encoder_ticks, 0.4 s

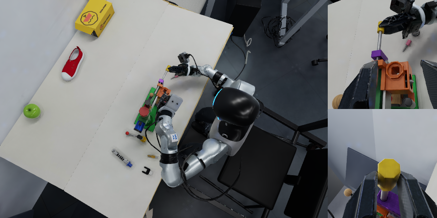R joints -20 -21 -10 13 91 37 41, 345 -136 153, 73 52 45, 50 5 -87, 16. L joints -82 81 -39 -30 -70 39 -32, 264 19 268, 28 -83 -48, -93 -10 -36, 39. Camera 156 274 1159, 11 -21 -97, -88 -47 0
1816,1812,1934,2195,3080,2474,2517,16,1110,2968,1609,1708,1257,2486,1681,39

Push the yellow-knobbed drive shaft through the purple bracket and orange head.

1826,1846,1955,2158,3062,2452,2494,0,1110,2968,1609,1708,1257,2486,1681,40
